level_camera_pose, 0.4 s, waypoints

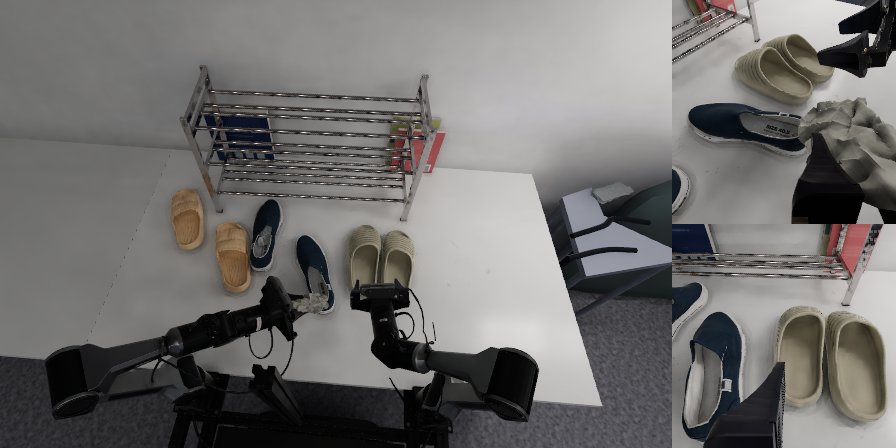R 124 892 387, -2 44 90, 100 -2 4, 96. L -70 867 319, 71 55 44, 52 1 -85, 28. Camera 1042, 1 84 54, 100 -2 0
R531723347498544590600498504096 L482717330571555544552501415028

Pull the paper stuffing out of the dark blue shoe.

R543720349504537593600498497097 L495722322580551531535501406023
